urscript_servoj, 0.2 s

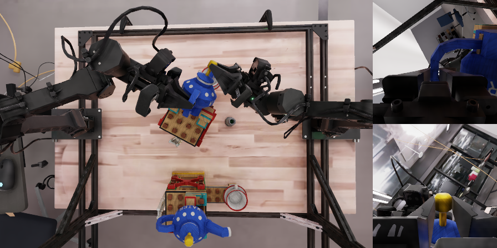R joints -10 90 41 71 21 52, 140 -33 334, 51 79 34, 57 -2 -82, 20. L joints 25 84 64 19 54 -57, 46 27 367, -48 -88 -1, 47 -25 -84, 12. Camera -2 8 850, 0 5 -100, 0 -100 -5
servoj([-0.1805, 1.5794, 0.7233, 1.2317, 0.3637, 0.9127]) # right
rq_move(192) # right
servoj([0.4330, 1.4596, 1.1112, 0.3365, 0.9342, -0.9990]) # left
rq_move(216) # left

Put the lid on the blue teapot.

servoj([-0.1599, 1.5682, 0.7473, 1.1997, 0.3499, 0.8158]) # right
rq_move(240) # right
servoj([0.4048, 1.4187, 1.0627, 0.3461, 0.9050, -0.9056]) # left
rq_move(255) # left
